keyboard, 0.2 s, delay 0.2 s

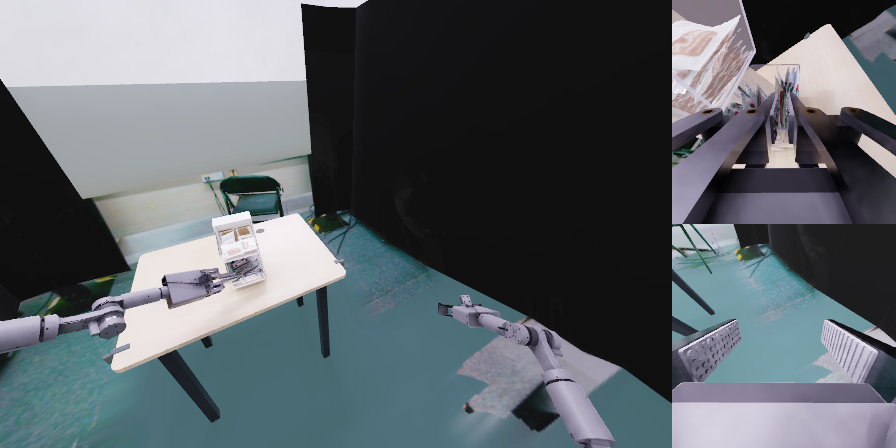R 429 738 562, 0 66 75, 100 -1 1, 81. L -385 602 589, 58 42 70, 46 54 -71, 8. Base. Camera 705, -1 54 84, 100 1 0

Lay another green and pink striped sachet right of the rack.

L> d2 f1 s1 z3
